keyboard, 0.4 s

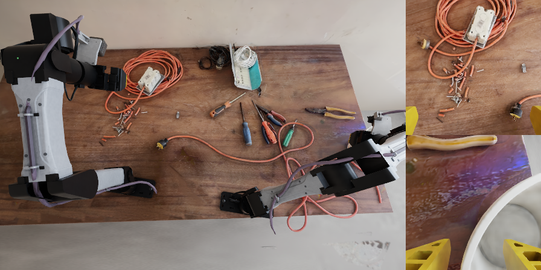R 605 734 256, 15 89 44, 98 -6 -20, 43. L -294 510 370, 7 87 49, 99 0 -15, 94. Camera 826, 0 94 35, 100 0 0

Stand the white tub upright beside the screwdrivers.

R> f1 x43
